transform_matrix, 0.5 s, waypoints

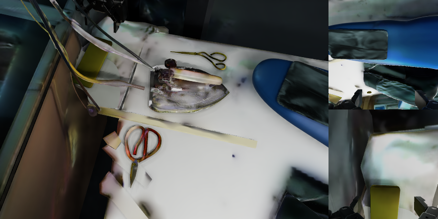R 463 -462 66, 27 5 -96, -20 98 -1, 88. L 370 368 436, 48 0 -88, 0 100 0, 88. Camera 948 -15 862, -38 -17 -91, -47 88 3
right matrix: -0.944 -0.196 0.266 0.463 -0.190 0.981 0.048 -0.462 -0.271 -0.005 -0.963 0.066; gripper: 0.088
left matrix: -0.879 -0.004 0.477 0.370 -0.002 1.000 0.004 0.368 -0.477 0.002 -0.879 0.436; gripper: 0.088

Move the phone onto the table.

right matrix: -0.943 -0.190 0.272 0.467 -0.183 0.982 0.052 -0.466 -0.277 -0.001 -0.961 0.063; gripper: 0.087
